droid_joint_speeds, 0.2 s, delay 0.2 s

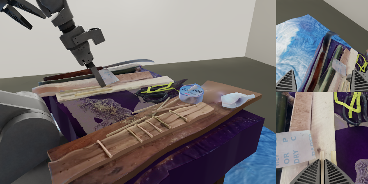R joints 5 7 -129 -67 159 14 -52, 531 75 22, 42 -6 -91, -14 -99 0, 7. L joints 114 -15 -28 -167 -57 72 26, 355 280 251, 77 2 -64, 33 -87 37, 119. Camera 228 -706 348, 47 78 -40, 86 -52 0

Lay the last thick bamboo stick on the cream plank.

[-0.02, 0.01, 0.00, 0.03, 0.00, 0.00, 0.00, 0.98, 0.00, 0.00, 0.00, 0.00, 0.00, 0.00, 0.00, 0.01]
